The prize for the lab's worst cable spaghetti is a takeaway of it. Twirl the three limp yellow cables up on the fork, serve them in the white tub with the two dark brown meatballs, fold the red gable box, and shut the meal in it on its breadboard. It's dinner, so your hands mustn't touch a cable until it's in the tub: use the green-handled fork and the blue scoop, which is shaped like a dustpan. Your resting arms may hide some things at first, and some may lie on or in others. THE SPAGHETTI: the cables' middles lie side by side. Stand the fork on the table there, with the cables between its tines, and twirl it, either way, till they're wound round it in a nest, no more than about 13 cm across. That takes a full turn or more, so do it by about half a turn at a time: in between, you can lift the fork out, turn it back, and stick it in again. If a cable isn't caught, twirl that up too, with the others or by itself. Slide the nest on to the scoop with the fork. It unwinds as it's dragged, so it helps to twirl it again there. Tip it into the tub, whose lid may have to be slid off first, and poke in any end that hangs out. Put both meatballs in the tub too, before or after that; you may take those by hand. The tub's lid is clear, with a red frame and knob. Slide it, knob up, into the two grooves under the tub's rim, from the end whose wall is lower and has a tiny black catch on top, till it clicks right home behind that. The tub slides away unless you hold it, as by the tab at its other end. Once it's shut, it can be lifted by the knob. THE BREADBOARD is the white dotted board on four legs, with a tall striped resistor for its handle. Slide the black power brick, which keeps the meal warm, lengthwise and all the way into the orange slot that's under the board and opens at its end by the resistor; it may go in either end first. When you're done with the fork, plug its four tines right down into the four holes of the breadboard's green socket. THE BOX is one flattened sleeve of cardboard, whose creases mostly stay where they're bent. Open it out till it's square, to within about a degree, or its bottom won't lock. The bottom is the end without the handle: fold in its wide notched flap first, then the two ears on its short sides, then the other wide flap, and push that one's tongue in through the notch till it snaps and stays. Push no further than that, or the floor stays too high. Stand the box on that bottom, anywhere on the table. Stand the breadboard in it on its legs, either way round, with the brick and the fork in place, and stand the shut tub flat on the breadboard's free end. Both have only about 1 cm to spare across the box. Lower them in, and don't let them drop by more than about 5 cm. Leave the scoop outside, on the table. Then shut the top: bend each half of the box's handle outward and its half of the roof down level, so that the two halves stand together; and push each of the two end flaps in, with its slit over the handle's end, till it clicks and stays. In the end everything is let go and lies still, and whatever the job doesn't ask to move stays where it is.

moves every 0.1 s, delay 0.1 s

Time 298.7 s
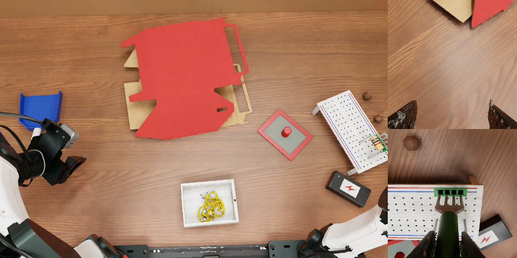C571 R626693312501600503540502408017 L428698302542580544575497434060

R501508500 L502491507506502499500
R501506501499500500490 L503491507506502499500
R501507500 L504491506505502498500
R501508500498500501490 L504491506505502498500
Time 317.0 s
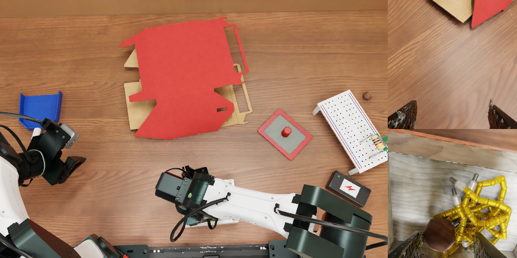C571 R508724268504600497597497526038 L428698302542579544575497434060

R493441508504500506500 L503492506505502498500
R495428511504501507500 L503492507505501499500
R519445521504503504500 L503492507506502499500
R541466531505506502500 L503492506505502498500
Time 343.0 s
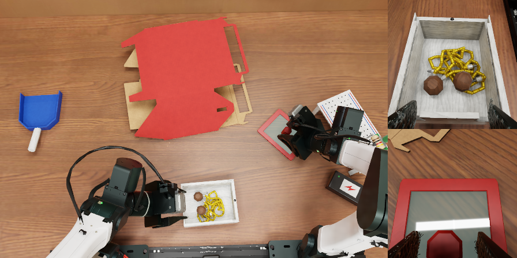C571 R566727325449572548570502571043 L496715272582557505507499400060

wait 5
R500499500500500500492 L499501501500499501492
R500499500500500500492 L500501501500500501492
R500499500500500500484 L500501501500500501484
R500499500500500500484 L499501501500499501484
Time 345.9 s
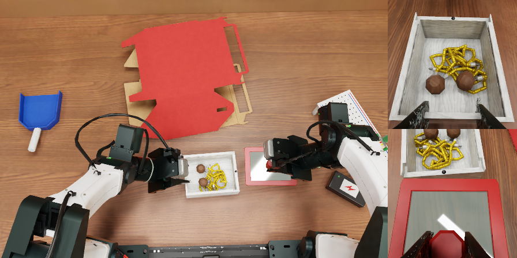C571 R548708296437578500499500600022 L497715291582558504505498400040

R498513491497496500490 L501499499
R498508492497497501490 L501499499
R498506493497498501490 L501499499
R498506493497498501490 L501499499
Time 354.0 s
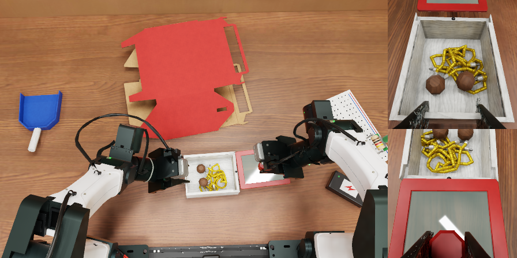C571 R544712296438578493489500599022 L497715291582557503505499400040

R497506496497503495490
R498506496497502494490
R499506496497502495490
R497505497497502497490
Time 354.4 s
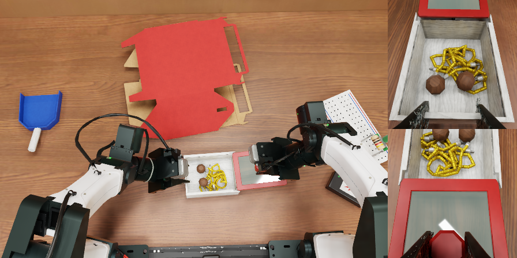C571 R542712295441580493489501599022 L497715291582557503505499400040

R495504497497502499490
R494503497497502500490
R493503497497502501490
R493503497496502502490
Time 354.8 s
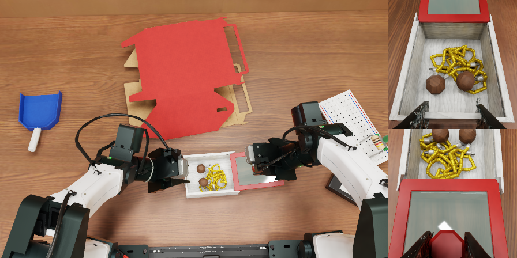C571 R540713295441581493489501599022 L497715291582557503505499400040

R492503496496502503490
R490505496495502505490
R489506494494502506490
R488506494494501506490
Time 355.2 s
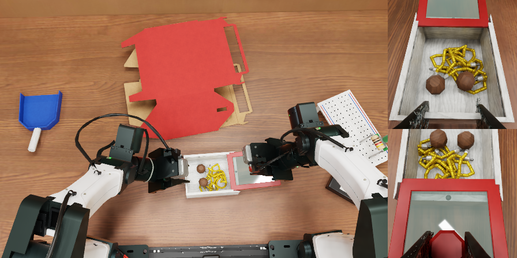C571 R538714295439579494490500600022 L497715291582557503505499400040

R487505494494501507490
R490504494494501505490
R493504494494501504490
R497503498496501502490
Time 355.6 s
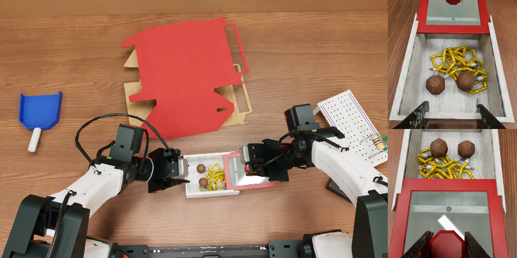C571 R535714295436577493490501600022 L497715291582557503505499400040

R498503501498500501490
R499503501
R499503500
R499502500
R499502500
R499503500
R499502500
R499503500
R499503500
R499502500
R498502500
R498503500
R499503500
R499502500
R492502499497500502490
R485501499496501504490
R480502497496501505490
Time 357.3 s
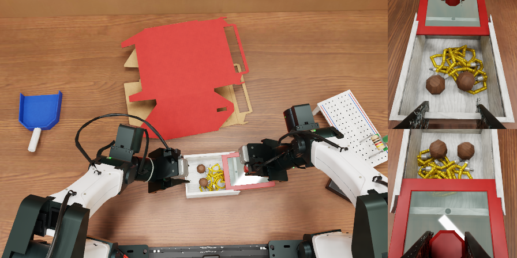C571 R535714295436577493490501599022 L497715291582557503505499400040

R478501496495501507490
R476501495495500507490
R472500492495499507490 L502500498
R468501491495498506490 L503499497
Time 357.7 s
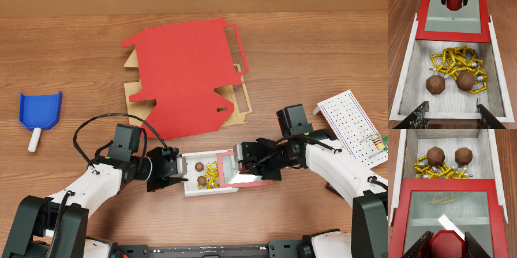C571 R531715296435576496493500600022 L496715293581558506507499400040

R465503489495498505490 L504499496
R462504488494497505490 L505500495499503499490
R469505488493498503490 L505500495
R474505492493500502490 L503500497
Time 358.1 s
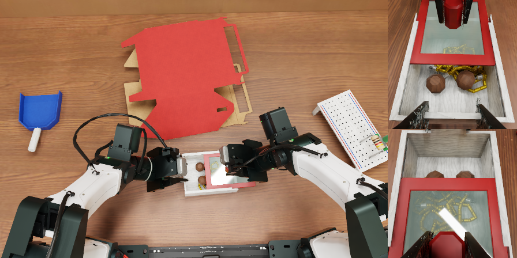C571 R520715294433574494490499599022 L496715292581558505506500400040

R477505494493502501490 L502500498
R480503497494502501490 L502500498
R482502499495502500490 L502500498
R481500502496502501490 L502500499
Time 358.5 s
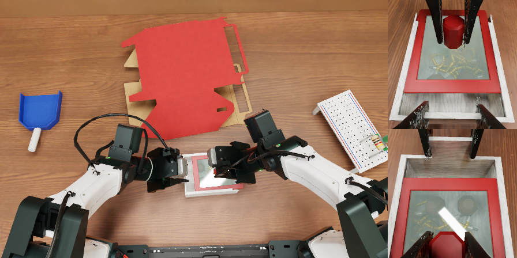C571 R515716293432573493489500599022 L496715292581558504506500400040

R480498504497502501490 L502500499
R481498504497502500490 L502500499
R481498504497502500490 L502500499
R486499505498502501490 L502500499
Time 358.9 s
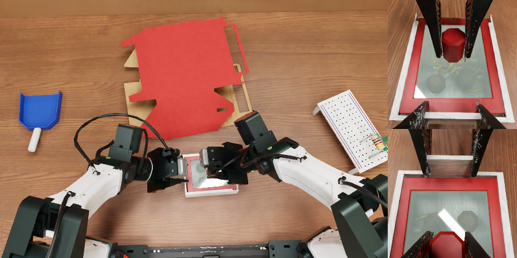C571 R510716293432573493490501600022 L496715292581558504506499400040

R488498505
R494497504
R500496503499500503490
R502497502499500503490
R504497500499500503490
R503497500498499503490
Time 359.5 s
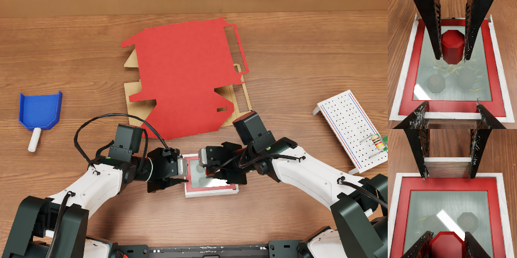C571 R510716293432573493491501600022 L496715292582558504506499400040

R503497500
R502499498498500501490
R501501498
R501501498
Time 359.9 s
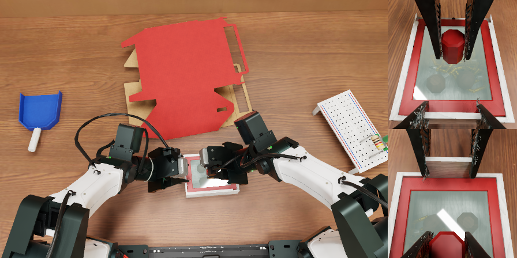C571 R510715293431572492490501600022 L497714292582557504505498400040

R501501498
R501501498
R501501498
R501501498
R501501498
R501501498
R500501498
R500501498
R500501498
R500501498
R500501498
R500501498
R500501498 L500499500500500500523
L501499501500500500523
L491492503501499501514
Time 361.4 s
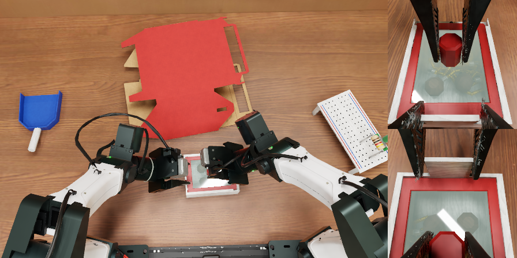C571 R511715293431572492490502600022 L498713291584554501503498400061

R500501498 L479486506503497504500
R500501498 L460477514506493506500
L447470521508489507500
R498486502500500500490 L437476532509481511500
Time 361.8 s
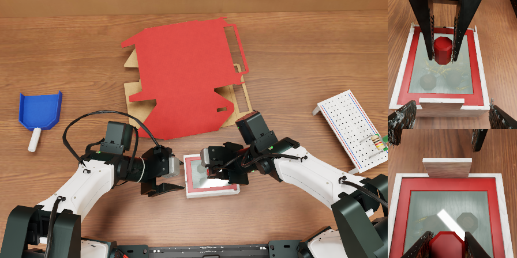C571 R511715293431572492490502600022 L491707289585553500506490401061

R496471506501500500490 L432484538508474515500
R516469509501509500490 L429490538503469517494
R534470517505518501490 L426494536498466518494
R555477523507528501490 L427495534495465518494
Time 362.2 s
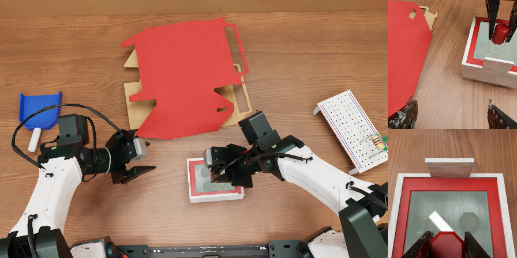C571 R515712291432573490495509600022 L472699301579556526533498406058

R566487522505532499490 L428495531493464517500
R570492522505533498490 L436497525491467515500
R570492523506532498490 L442500522490470513500
R571492528507533497490 L452503516491475511500
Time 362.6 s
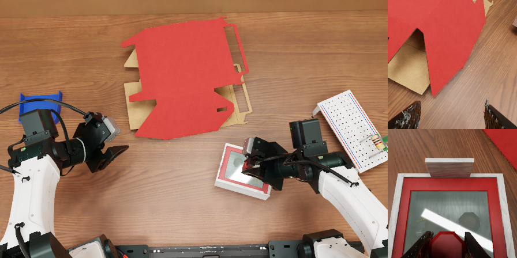C571 R536710295433572516532509594022 L455695310563563545559499419053

R572492532506533497490 L459506513491479510500
R563491549506532496490 L468508507492484509500
R555489565505530495490 L474508504493488508500
R538488578503527496490 L480506501495491508500
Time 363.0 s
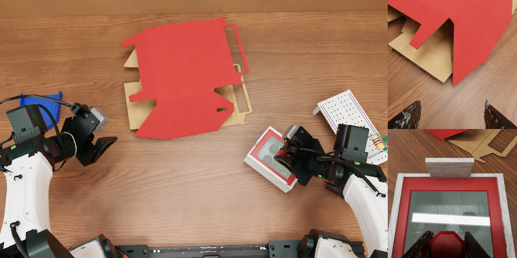C571 R557710306444572541565507576022 L448695314556566550569497428053

R528485586503527496490 L484505500496493507500
R523483590504527496490 L484505500496493507500
R520484589502527496490 L484505500496493507500
R522484590502529496490 L484505500496493507500
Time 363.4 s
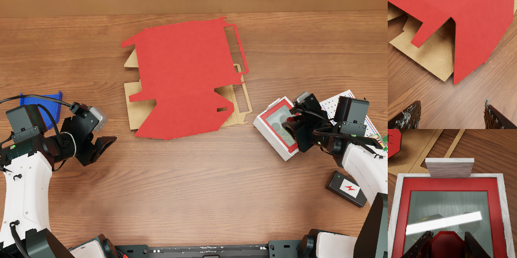C571 R564711332457573553583508556022 L448695314555566550569497428053

R523482593504529495490 L484505500496493507500
R524480594505530494490 L484505500496493507500
R524479594506530494490 L485505500497494507500
R524477590507529494490 L487504500497495506500
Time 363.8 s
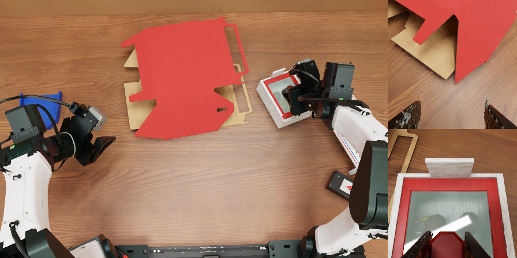C571 R567713354470576558593509537022 L447696314554568551571496430053

R524475586507528493490 L491503500498496505500
R522480571507524493490 L492502500499497504500
R520486559508521493490 L494502499499498504500
R516500535506515493490 L494501500499498504500
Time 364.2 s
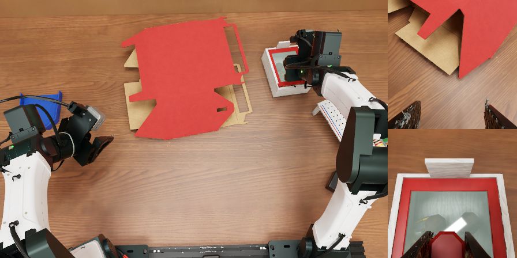C571 R570714376484576562598508516022 L446696314551569551573496431053

R514512519504511493490 L494501500500498504500
R513514511502509493490 L494501500500498504500
R512516506500507494490 L495501499500499504500
R512515503499507494490 L495501499500499504500
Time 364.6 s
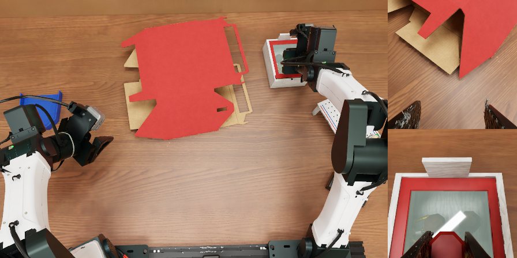C571 R571715382488573567599507511022 L445696314551569551573496432053

R511515503499507494490 L495501500500499504500
R513509503500506494525 L495501500500499504500
R514503504501506494525 L495501500500499504500
R514500504501505493516 L495501500500499504500
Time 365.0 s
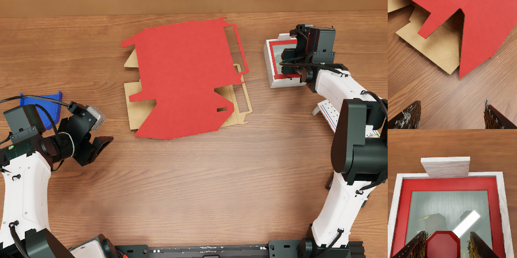C571 R571716382488573567599507510045 L445696314551569551573496432053

R513499505501505493500 L495501500500499504500
R513499505501505493500 L495500500500499503500
R513498505501505493500 L496499500
R513498505501505493500 L498499500
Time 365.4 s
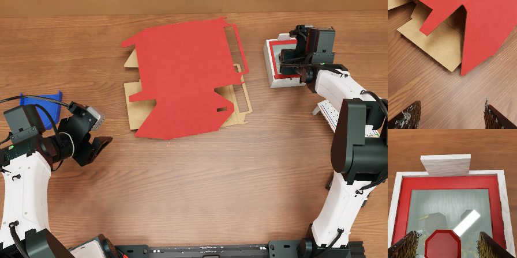C571 R571716382488573567599507510046 L445697314549571551573497432053

R513498505501505493500 L498499500
R513498505501505493500
R513498505501505493500
R512498505501504494500
R510498505501503495500
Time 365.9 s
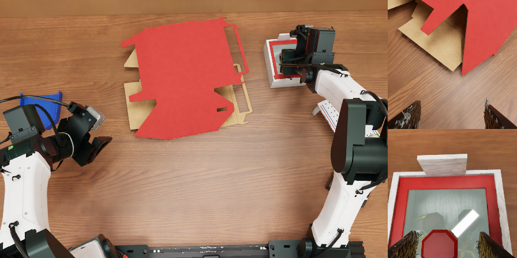C571 R572716382490573567599506509046 L444697314549571551574498432053

R507498504501502496500
R506498504501502496500
R505498504501502497500
R505498504501501497500
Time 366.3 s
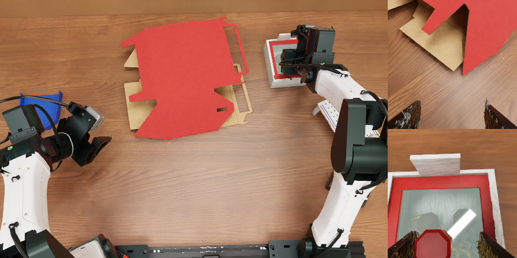C571 R573717382492574567600504507046 L444696314549571551574498433053

R504498504501501497500
R504498504501501497500
R504498504501501497500
R504498504501501497500
R504498504501501497500
R503497504
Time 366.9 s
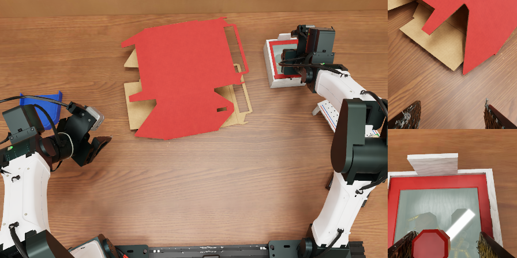C571 R573717382493574567600503506046 L444696314548571551574498432053

R502497504
R501497503
R501498503
R502498503
R502497503
R501497503
R501498502
R501498502
R501498502
R501498502
R501498502
R502478506503500499500
R502458510505500499500
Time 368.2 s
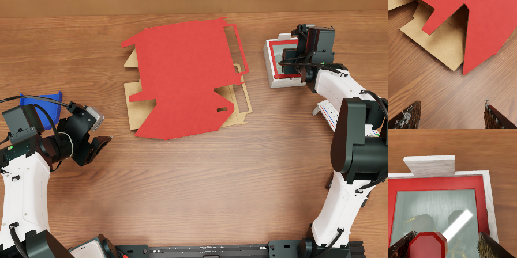C571 R574716382494574567600502506046 L444696314548571551574498432053

R502436508505500500500
R501419504506500500500
R509420482505496499500
R517430462503492498500
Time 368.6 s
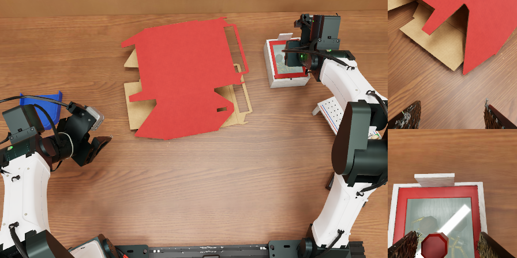C571 R574706382495576564600501507046 L444696314548571551574498432053

R524456443499488498505
R523481431495484498505
R518496426493481498507
R515497426494479498505
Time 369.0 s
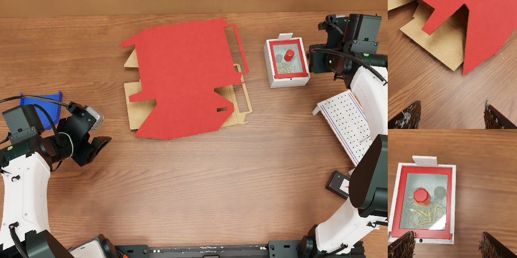C571 R584693365493579561599498513052 L444696314548571551574498432053

R514493428496479498507
R514491429497478498505
R513492429497477498507
R513494430497477498505
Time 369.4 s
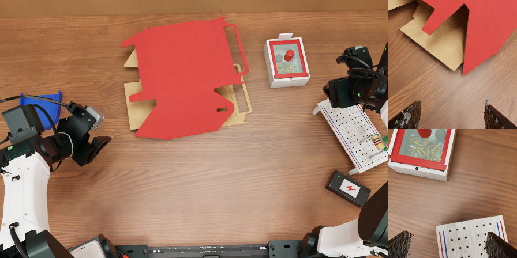C571 R594693341487586550596498528060 L444696314548571551574498432053

R513495431497477497507
R513495432498477497505
R514496432498476497507
R514497432499476496505
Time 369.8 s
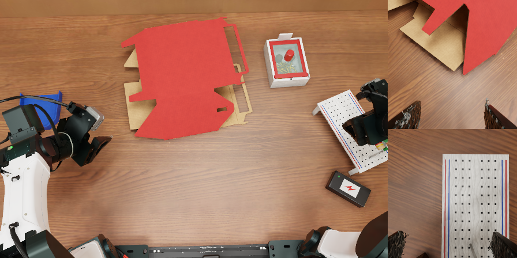C571 R603692317481591538590500544069 L444696314548571551574498432053

R517495435499476494507
R520493436499476493505
R521498438498476493500
R522503439498476493500
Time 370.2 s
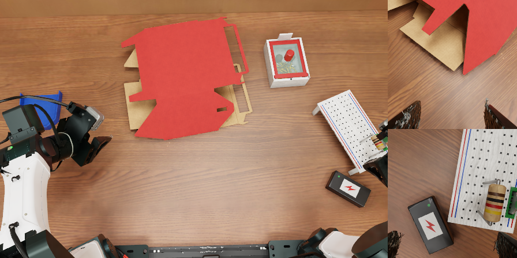C571 R611691294477593527582503558076 L444696314548571551574498432053

R514519452498479495500
R506534463498482498500
R495546477498487502500
R491548487499492503500
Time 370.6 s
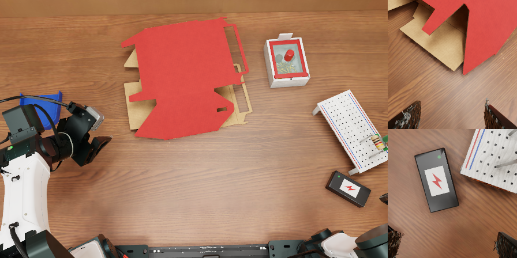C571 R618697279479595521571501570076 L444696314548571551574498432053

R489544494500496503500
R488541495500498504500
R488534495500499504500
R488527495500500505500
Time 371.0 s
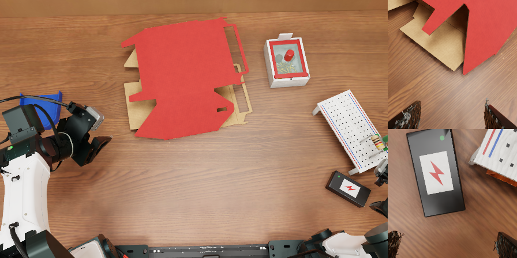C571 R618712278478596519567501574076 L444696314548571551574498432053

R488516496500501504500
R489509497500501504500
R489503499501501503500
R489501501502501502500
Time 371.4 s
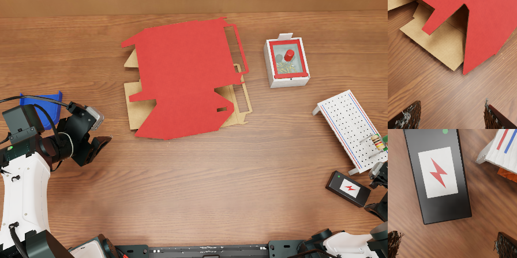C571 R617716277477596518567502574076 L444696314548571551574498432053

R490501501502501502500
R490501500502501503500
R490501500502501502500
R490501500502501502500
R490501500502501503500
R490501500502501502500
R490501500502501502500
R490501500502501503500
R490501500502501503500
R490501500502501502500
R490501501502501502500
R490501500502501503500
R490501500502501502500
R485511501501501504500
R480520501500501505500
R478525502500501506500
R479526503500501506500
R481522504501501506500
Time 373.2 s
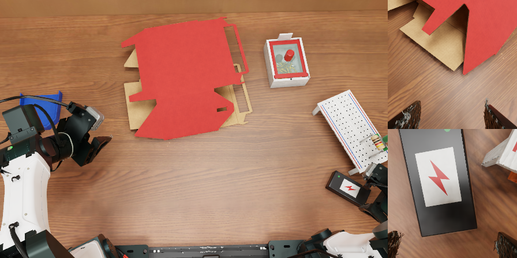C571 R616721278477596518566502575076 L444696314548571551574498432053

R481519504501502506500
R481517503501502505500
R481515503501502505500
R482510502501502505500
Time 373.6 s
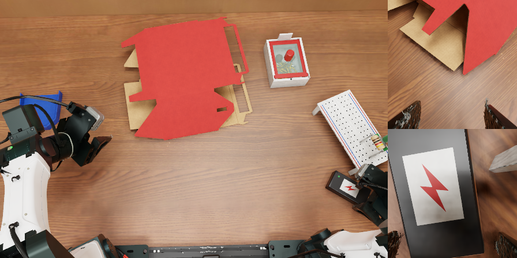C571 R614727279477596517566502575076 L444696314548571551574498432053

R484505501501502505500
R490501502502502504500
R496499503503501502500
R496499503503501502500
R495500503502501502500
R495500503502501502500
R495499503502501502500
R495499503503501502500
R495500503503501502500
R495499503502501502500
R495499503502501502500
R495500503503501502500
R495500503503501502500
R495499503502501502500
R495499503502501502500
R495499503502501502500
R493499504503502503500
R491499505504502504500
R491499505504502504500
R491499505504502504500
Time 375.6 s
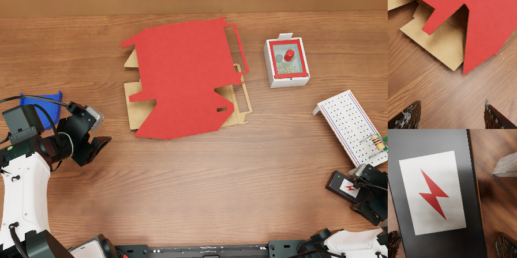C571 R614728279477596518566502575076 L444696314548571551574498432053

R494499503503501503500
R496500501502501502500
R496500502
R495499502
R495499502
R495499502
R495500502
R495499502
R495499502
R495500502
R495499502
R495499502
R495499502
R495500502
R495499502
R493499503502501502500
R492499504503501503500
R492499503503501503500
R492499503503502503500
R495499502502501502500
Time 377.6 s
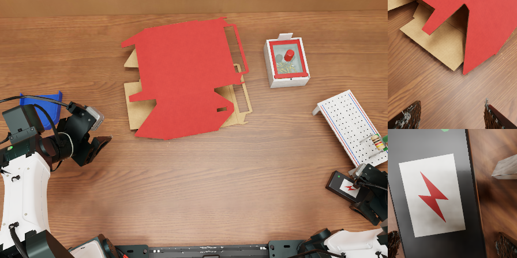C571 R614728279476595518566502575076 L444696314548571551574498432053

R496500501
R496500501
R496500501
R496500502
R496500502
R496499502
R496499502
R496500502
R496500502
R496499502
R496499502
R496500502
R496500502
R496500502
R496499502501501501460
R496499502501501501460
R496500501501501501460
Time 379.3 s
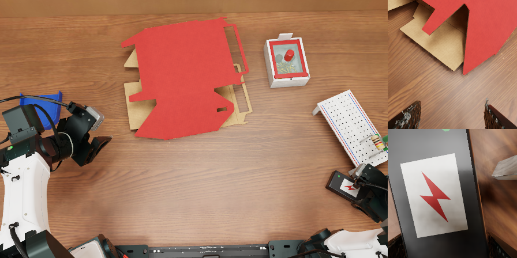C571 R614729279476595518566502575058 L444696314548571551574498432053

R496499501501501501460
R496499501501501501460
R502491495502501500490
R508483489503502498490
R519480478503511497490
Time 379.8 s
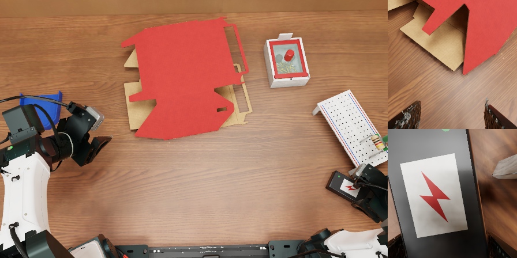C571 R614728278476595518567503574058 L444696314548571551574498432053

R527478472502520496490
R536485480502527498490
R541491492502529500490
R539496510503525501490
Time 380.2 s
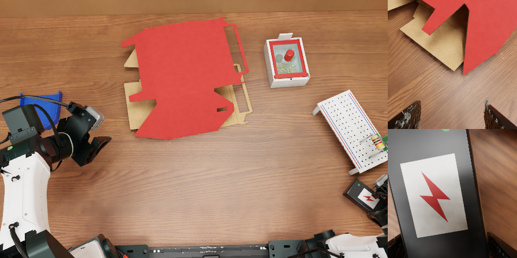C571 R624724270483596522581501559058 L444696314548571551574498432053

R532499522503520503490
R514507519503513504490
R499514514503509505490
R491514508503505505490
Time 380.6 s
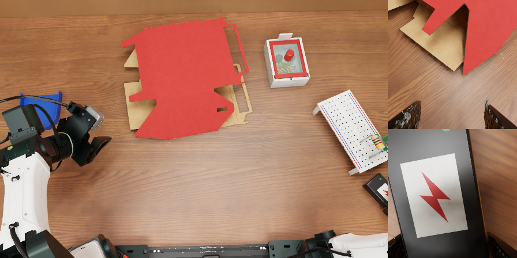C571 R634726273487596524590502544058 L444696314548571551574498432053

R488512507504503505490
R487508506504502505490
R487506505503502504490
R492504503502502503514
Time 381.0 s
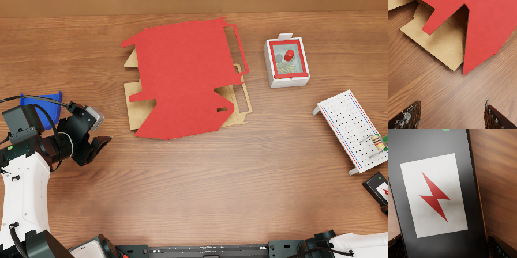C571 R635728274487596525591502542058 L444696314548571551574498432053

R496502501501501501514
R497500503508501504512
R497498505516501507500
R497496507524501510500
